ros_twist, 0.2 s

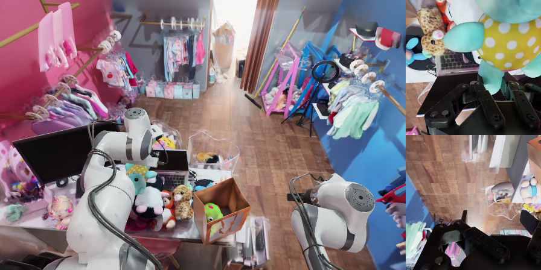R 348 -309 393, 46 -2 -89, 0 100 -2, 88. L 481 369 378, 14 9 -99, 1 100 9, 32. Camera -89 80 1163, 70 4 -71, 8 -100 2

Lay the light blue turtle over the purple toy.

right_twist: {linear: {x: 0.000, y: 0.000, z: 0.000}, angular: {x: 0.00, y: 0.00, z: 0.00}}
right_gripper: {position: 0.088}
left_twist: {linear: {x: -0.009, y: 0.140, z: -0.033}, angular: {x: -0.01, y: -0.02, z: 0.15}}
left_gripper: {position: 0.000}
